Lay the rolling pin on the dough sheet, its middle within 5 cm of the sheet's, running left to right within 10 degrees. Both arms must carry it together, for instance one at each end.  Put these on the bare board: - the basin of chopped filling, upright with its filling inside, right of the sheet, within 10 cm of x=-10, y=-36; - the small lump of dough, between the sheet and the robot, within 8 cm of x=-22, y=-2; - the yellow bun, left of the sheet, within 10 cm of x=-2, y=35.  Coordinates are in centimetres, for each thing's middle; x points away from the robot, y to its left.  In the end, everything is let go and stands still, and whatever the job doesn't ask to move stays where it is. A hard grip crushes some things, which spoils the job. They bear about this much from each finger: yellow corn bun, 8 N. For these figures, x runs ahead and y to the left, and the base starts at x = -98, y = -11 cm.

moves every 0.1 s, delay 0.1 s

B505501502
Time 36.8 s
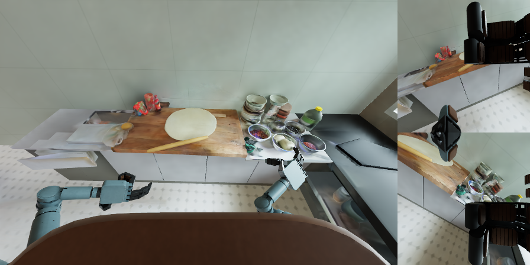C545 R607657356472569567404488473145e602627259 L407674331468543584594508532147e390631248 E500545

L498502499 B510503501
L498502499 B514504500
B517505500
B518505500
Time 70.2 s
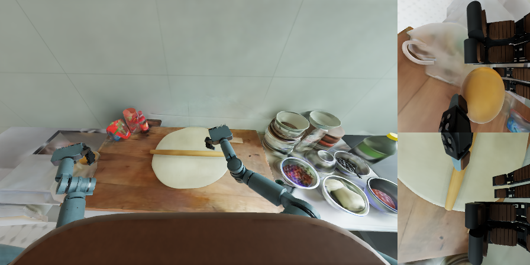C545 R522655383513599496477499403069e572610277 L344659355504599489418509556074e402629251 E500545

hold
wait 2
L512502504500504501500e499501497
L545505511500513501500e500502489
L581509513499522501500e502503482
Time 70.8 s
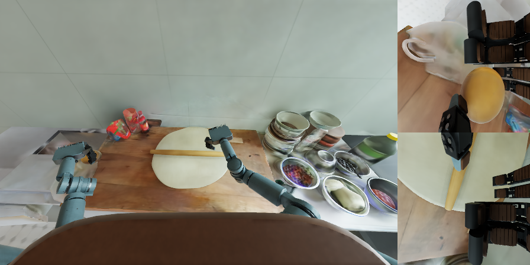C545 R522655383513599496477499403069e572610277 L349659357502599489421509561074e401629249 E500545

L601512508500527500500e503503478
L595512500500525499500e502502479
L562508495499515499500e501501487
L524503497500506499500e500501495
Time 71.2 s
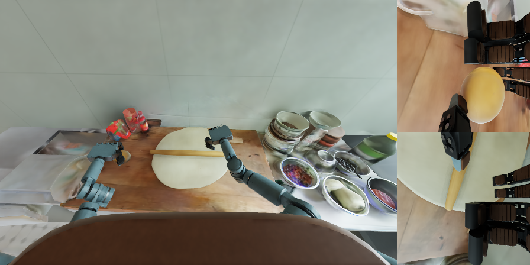C545 R522655383513599496477499403069e572610277 L387663359498599488447509584074e402630241 E500545

L504501499
hold
hold
hold
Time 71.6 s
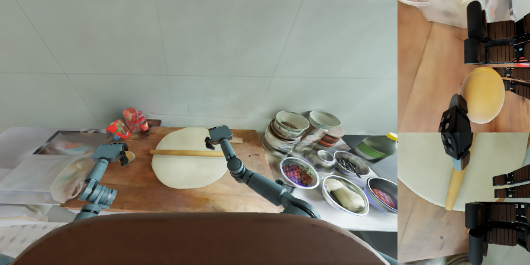C545 R522655383513599496477499403069e572610277 L391664359498599489449509586074e403630240 E500545

L500506501
L500513501
L500514500
L501513500
L501513500
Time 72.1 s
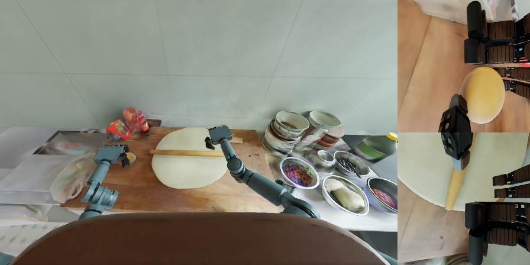C545 R522655383513599496477499403069e572610277 L391668359498599489449509586074e407630241 E500545

L500509500
L500505500
L500502500500500500540
L500500500500500500540
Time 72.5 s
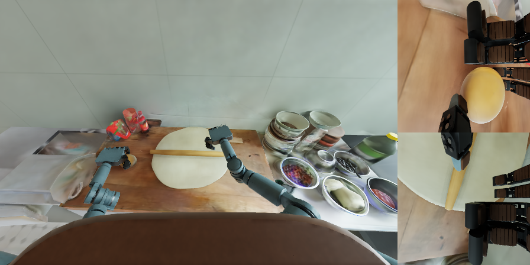C545 R522655383513599496477499403069e572610277 L391672359499599488449509586083e411629242 E500545

L500500500500500500518
L500501500500500500506
hold
hold
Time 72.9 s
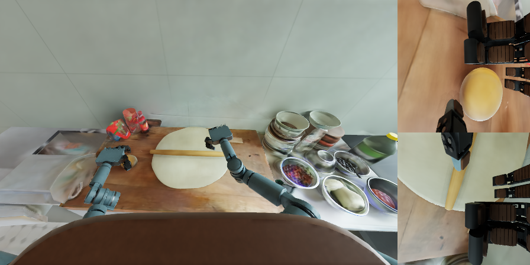C545 R522655383513599496477499403069e572610277 L391672359499599488449509586109e410629242 E500545

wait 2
L500494500
L500488500
L501488500
L500489500
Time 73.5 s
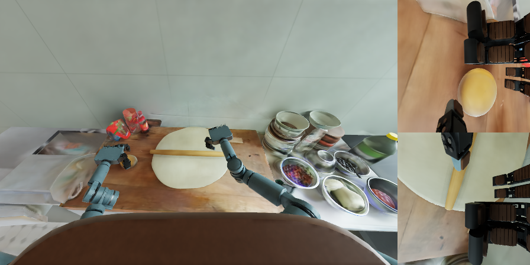C545 R522655383513599496477499403069e572610277 L391668359498599489449509586109e407630241 E500545

L500487500
L500486500
L500491500
L500491500
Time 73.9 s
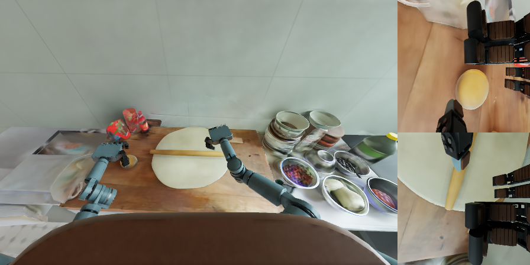C545 R522655383513599496477499403069e572610277 L391663359498599489449509586109e401630240 E500545

L500488500
L500487501
L499491501
L499490500
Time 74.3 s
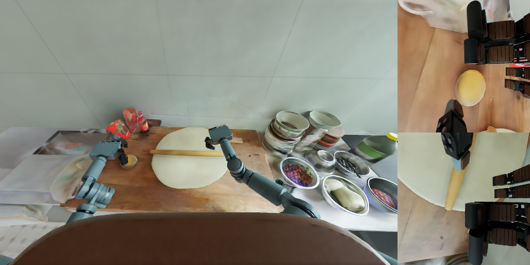C545 R522655383513599496477499403069e572610277 L391658359498599488449509586109e396629240 E500545

L500488500
L500487501
L500491500
L500490500e483497503
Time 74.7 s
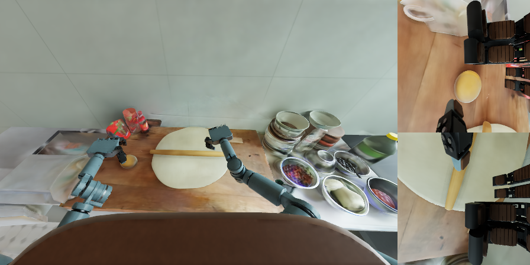C545 R522655383513599496477499403069e572610277 L391653359499599488449509586110e391629241 E500545

L500488500e479495505
L499488501
L500494501
hold
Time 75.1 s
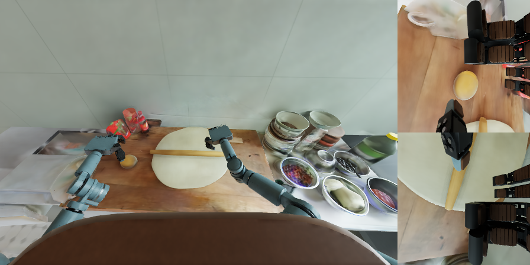C545 R522655383513599496477499403069e572610277 L391649359499599488449509586110e385627242 E500545

hold
hold
R502499500e501501499
R508495501501503501500e503505496
R516491501503508504500e504508492
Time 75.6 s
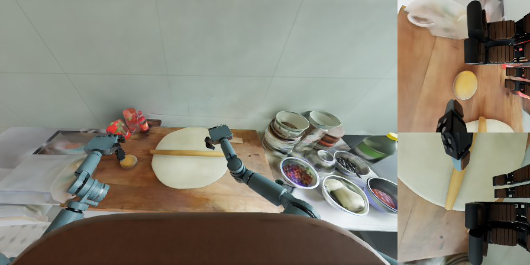C545 R522654383512599496476499403069e572611276 L391649359499599489449509586110e385627242 E500545

R525488499504511505500e507512487
R533487495504513505500e510515484
R540488491504515507500e511517480
R546489485503517508500e512518477
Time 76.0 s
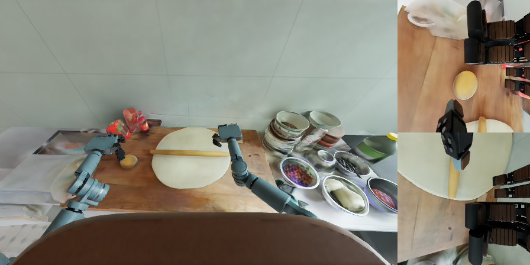C545 R535648382504600501459502409069e575616271 L391649359499599489449509586110e385627242 E500545

R550492478501518508500e512517475
R550497471498518507500e512516473
R549501467497517508500e512514473
R546503464496516508500e513512473
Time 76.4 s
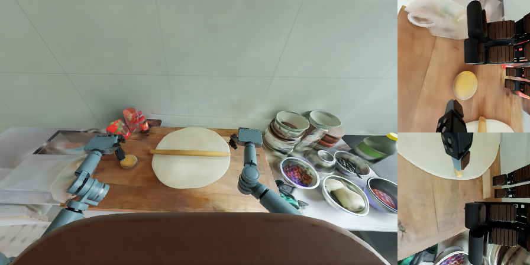C545 R557645372493600501436496423069e581622260 L391649359499599489449509586110e385627242 E500545

R541506462494514507500e511510474
R533507464495511506500e510508476
R526506469495509505500e509506480
R518506475495506504500e506504486
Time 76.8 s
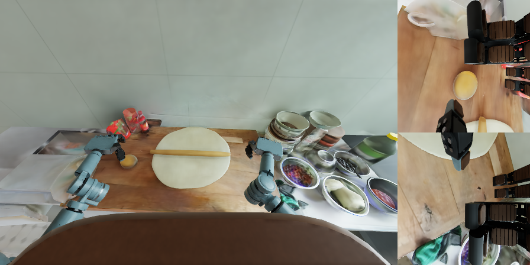C545 R574648357483598495423484439069e585626250 L391649359499599489449509586110e385627242 E500545

R509503486498503502500e503502491
R504501495e501501497
hold
hold
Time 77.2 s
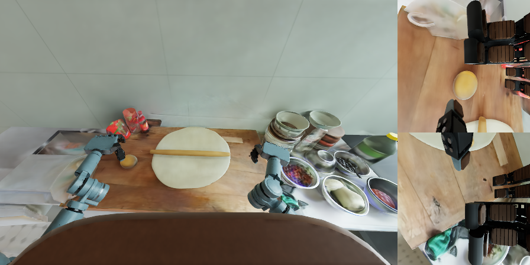C545 R578649351480598493421480442069e587627246 L391649359499599489449509586110e385627242 E500545

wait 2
R506501501500503501500e500500502
R522502504501510504500e501500507
R543502507502520507500e502499514
R561502506502528509500e503497521
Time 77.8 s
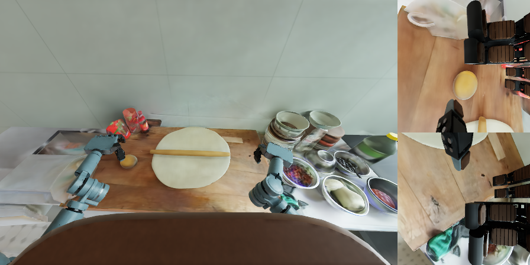C545 R585650352475597496415476452069e587627248 L391649359499599489449509586110e385627242 E500545

R573502502504535511500e503496525
R579503496506541513500e503494528
R578503487507545515500e504492531
R571505477508547515500e504490531
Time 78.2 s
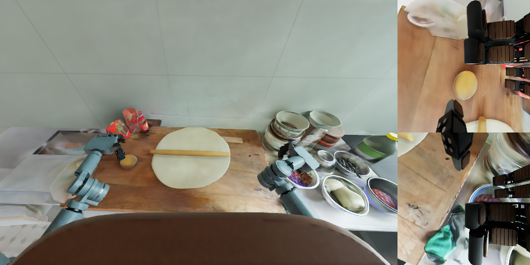C545 R618651351461589522408460503069e588625259 L391649359499599489449509586110e385627242 E500545

R559506470507547514500e503489531
R543508465505545513500e502487531
R529508464504543511500e501486528
R514507466502538510500e500486526
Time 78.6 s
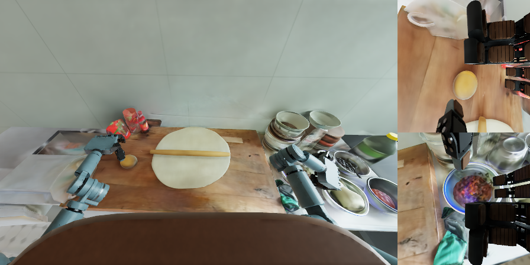C545 R641654337474578557441440555069e590620272 L391649359499599489449509586110e385627242 E500545

R503506469501532509500e500487522
R496504476499525507500e500489517
R494502483498518505500e500490514
R496501491499510503500e499494508
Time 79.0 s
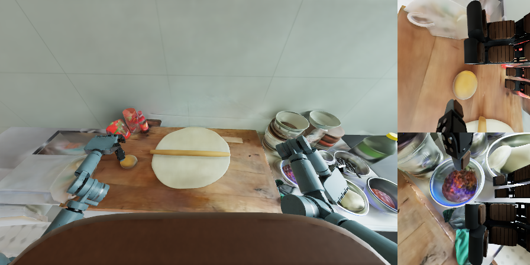C545 R643657324493576565478435573069e589615281 L391649359499599489449509586110e385627242 E500545

R498500497500503501500e500498503
hold
hold
hold
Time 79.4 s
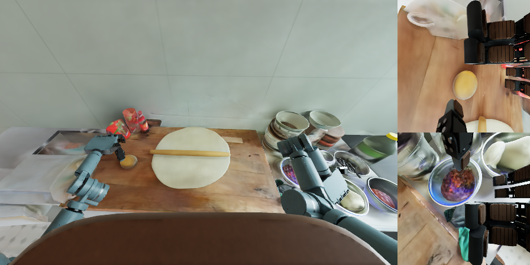C545 R642656323496576565484435575069e589613282 L391649359499599489449509586110e385627242 E500545

hold
R501507500500501500495
R502513500500501500495
R501513500
R501513500499501500496
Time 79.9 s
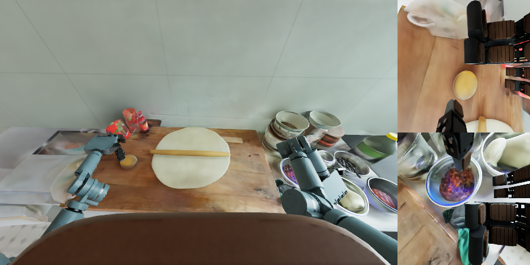C545 R643659323497576565485435574066e590613282 L391649359499599489449509586110e385627242 E500545

R502514500499501500495
R502514500
R501510500500501500500
R501510499
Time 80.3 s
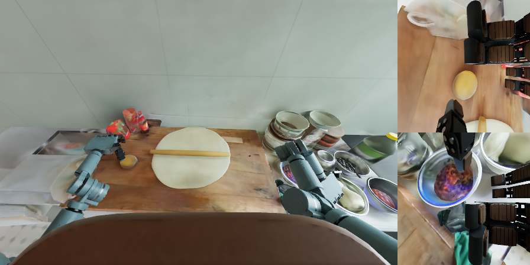C545 R643665323498576564485436575061e590614282 L391649359499599489449509586110e385627242 E500545

R501513500
R501514500500501500500
R501510500
R501510499499500500494
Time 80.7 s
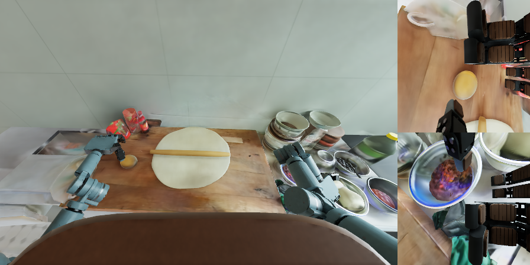C545 R644670323499576565486436576061e591614282 L391649359499599489449509586110e385627242 E500545

R500513499500500500494
R500514500
R500511500
R500510500
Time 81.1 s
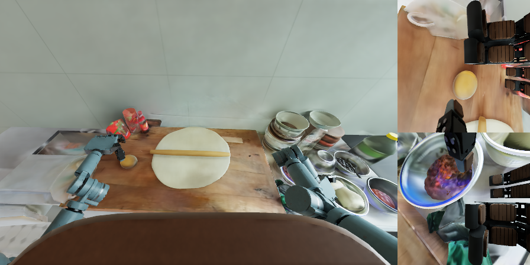C545 R644675323499576565486436575054e592614283 L391649359499599489449509586110e385627242 E500545

R500513500
R500514500
R500509500
R500506501499500500491
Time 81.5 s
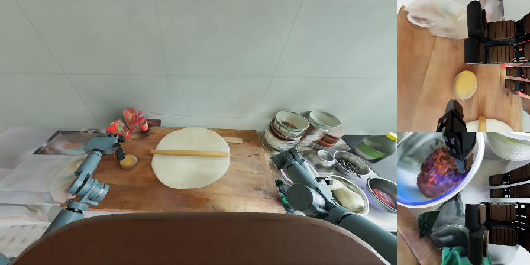C545 R645680322499576565486436576053e594613283 L391649359499599489449509586110e385627242 E500545

R500508503500500500491
R499507503500500501495
R500500500500500500500
R500500500500500500500
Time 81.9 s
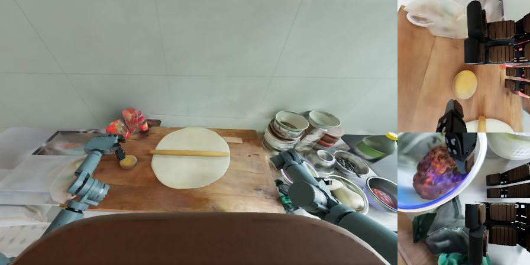C545 R646681323501576564486436576042e595612284 L391649359499599489449509586110e385627242 E500545

R495501504
R500495499
hold
hold
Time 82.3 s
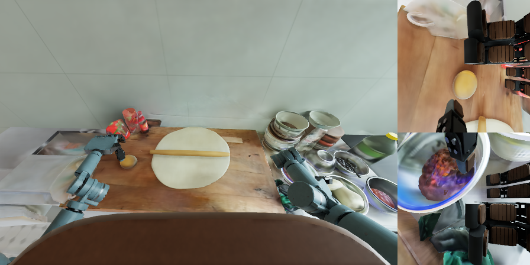C545 R645680324499576565487435575042e594613284 L391649359499599489449509586110e385627242 E500545

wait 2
R500501500500500500481
R500501500500500500481
R500502500500500500495
R500503500
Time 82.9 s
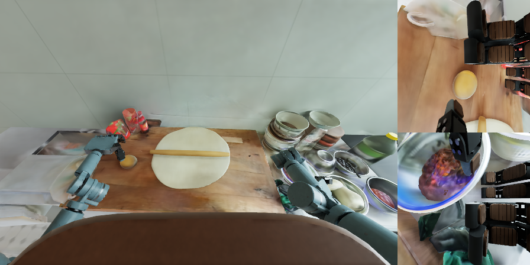C545 R645680324500576565487435575020e594613284 L391649359499599489449509586110e385627242 E500545

R500503500500500500495
R499503500
R499502500500500500486
R500501500500500500487
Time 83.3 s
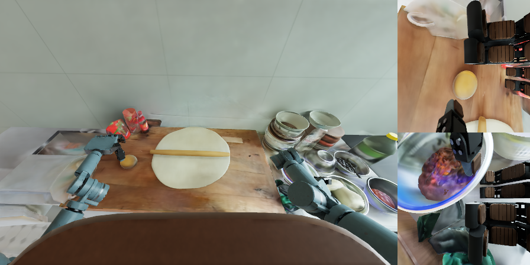C545 R645681324500576565487435575010e594612284 L391649359499599489449509586110e385627242 E500545

hold
hold
hold
hold
R499500500506500501499
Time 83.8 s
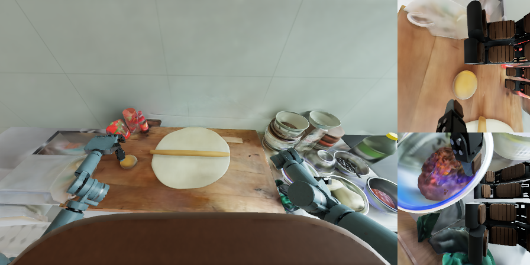C545 R645681324500576565486435575005e594613283 L391649359499599489449509586110e385627242 E500545

R499498501513500502499
R498498500516500501499
R499497499518501501499
R498493498512500501500
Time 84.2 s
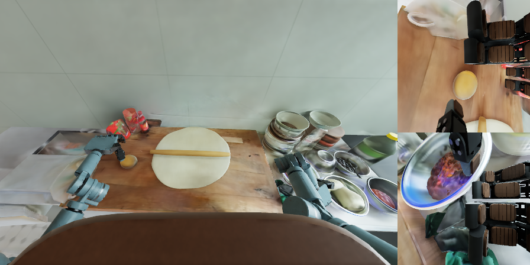C545 R644681324497562579489422561004e589619275 L391649359499599489449509586110e385627242 E500545

R498489498506500501500
R498487500505501501500
R499492500503501500499
R500492500
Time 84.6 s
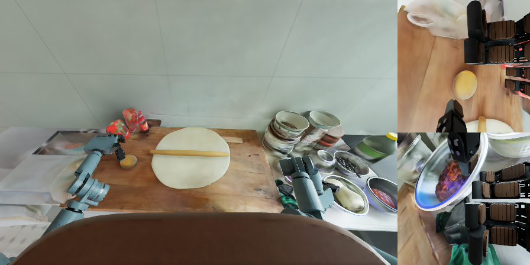C545 R643677323496553584490416553004e585622269 L391649359499599489449509586110e385627242 E500545

R499488500
R499487500
R499488500
R499488500
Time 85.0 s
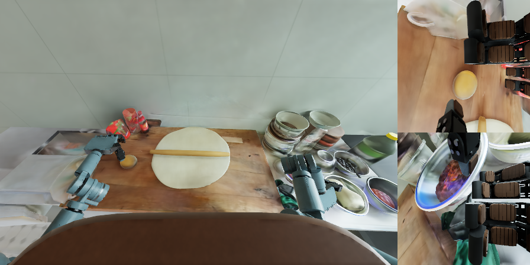C545 R642672323496554584490416553004e584622269 L391649359499599489449509586110e385627242 E500545

R499487500
R499486500
R499488500
R499488500
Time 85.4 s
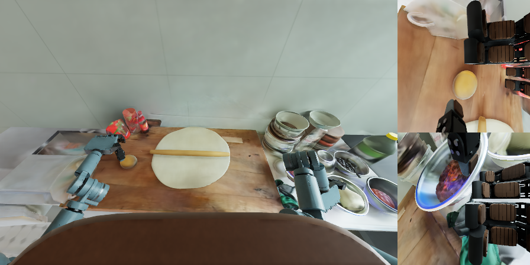C545 R642667322496554584490416553004e583621270 L391649359499599489449509586110e385627242 E500545

R499487500e504500500
R499487500e504500500
R500489500
R499488500
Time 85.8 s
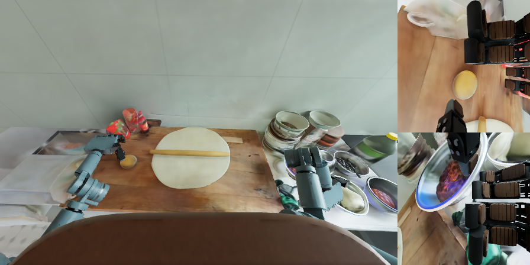C545 R641661322496553584490416553004e584621270 L391649359499599489449509586110e385627242 E500545

R499487500
R499486500
R500491500
R501497501
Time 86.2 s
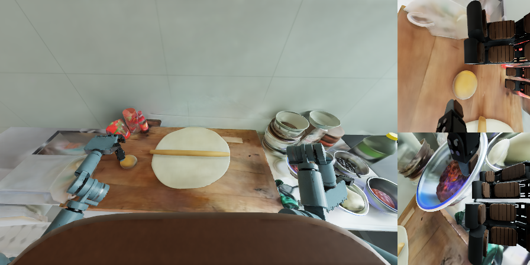C545 R640656322496554584490416553005e584620272 L391649359499599489449509586110e385627242 E500545

hold
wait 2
R497500502501497500499e499502496
R488500509501489500499e499505490
R475500516501480500499e498508483
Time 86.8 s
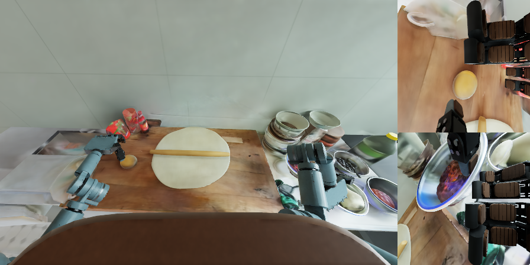C545 R639655324492552585488415551005e584620270 L391649359499599489449509586110e385627242 E500545

R461501518501472501499e497510477
R446503518501465501498e496510472
R433504513501462502498e495510470
R425505505499463504498e495507472
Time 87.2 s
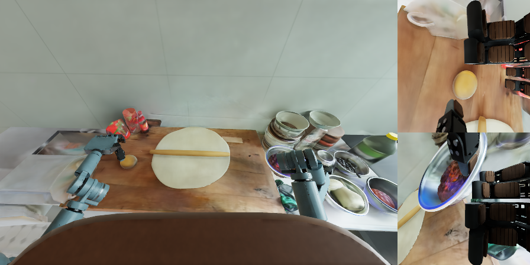C545 R619655331453551572467414539005e583624261 L391649359499599489449509586110e385627242 E500545

R428505499499467504498e495505476
R440504495500473503498e496504480
R463503494499484502498e497502487
R487501497499495501498e498501496
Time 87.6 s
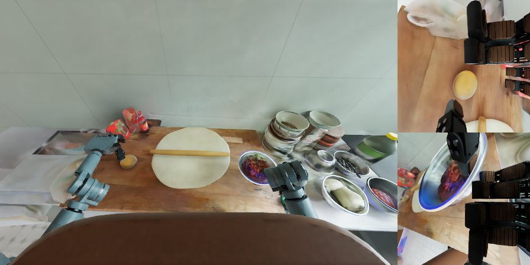C545 R591657330423548542458412523005e581626252 L391649359499599489449509586110e385627242 E500545

hold
hold
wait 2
R500507500
R500513500
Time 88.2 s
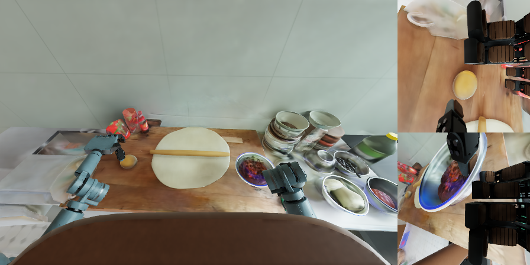C545 R589657330422548541457412522005e581626250 L391649359499599489449509586110e385627242 E500545

R500514500
R500510499
R500510499e509503496
R501513500e510503495
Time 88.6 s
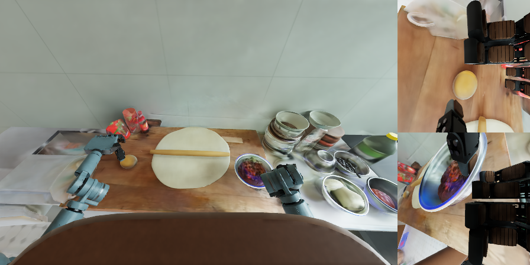C545 R589662330422548541458412522005e581626248 L391649359499599489449509586110e385627242 E500545

R501514499
R500511499
R500508499
R500506499
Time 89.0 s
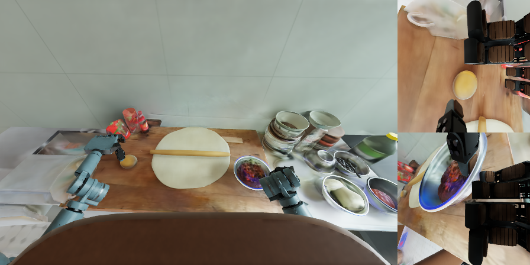C545 R589667330422548540458412522005e584627247 L391649359499599489449509586110e385627242 E500545

R501505500
R501504500
R500502499499500496514
R500501499497500492507e503499508
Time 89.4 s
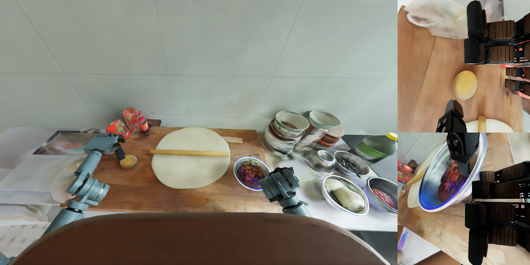C545 R589668330423549541456413522006e584627247 L391649359499599489449509586110e385627242 E500545

R501500499495499491510e503498513
R502499500495499489509
R501500501495500489513
R500500500495500489510
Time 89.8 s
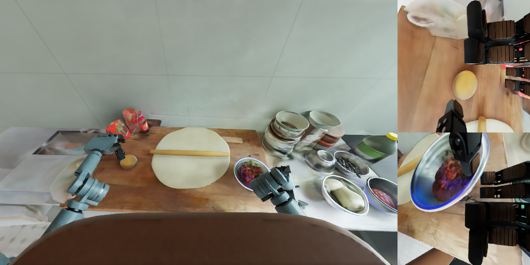C545 R590669330431562537444422528019e584626251 L391649359499599489449509586110e385627242 E500545

R500499500496500489514
R500499500495499490511
R501495499497500494520
R502488500499500497517
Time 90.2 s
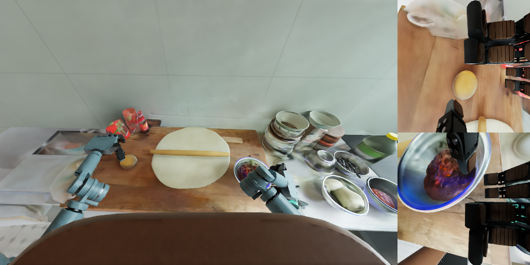C545 R590668330442574532433433532039e581624256 L391649359499599489449509586110e385627242 E500545

R502488499499500498507e505499506
R501488500500500499506
R501488500500499500506
R501487500
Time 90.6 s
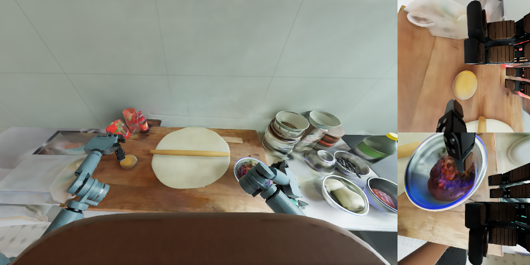C545 R590662329443576531431435533053e582623258 L391649359499599489449509586110e385627242 E500545

R501489500
R500489500
R500487500
R500486500
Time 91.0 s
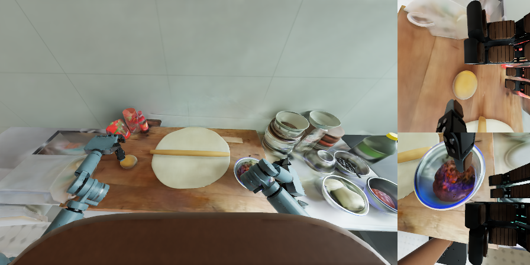C545 R591657329443576531431435533054e582623260 L391649359499599489449509586110e385627242 E500545

R500488500
R500489501500500500512
R500487501500500500512
R500487500500501500505
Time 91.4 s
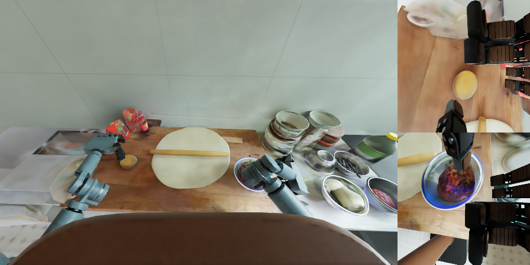C545 R591651329443576531431435533063e582622262 L391649359499599489449509586110e385627242 E500545

R500489500e492498502
R500488500500500500509e491498502
R499488500500500500508
R500487501
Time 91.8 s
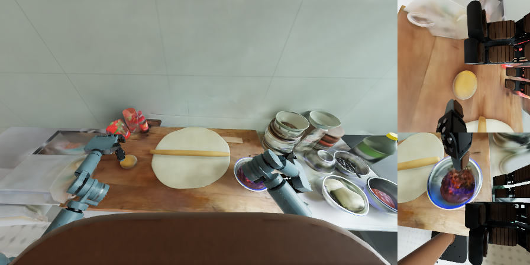C545 R591646329443576531431436533071e580621264 L391649359499599489449509586110e385627242 E500545

R500492500
R500498500
hold
hold
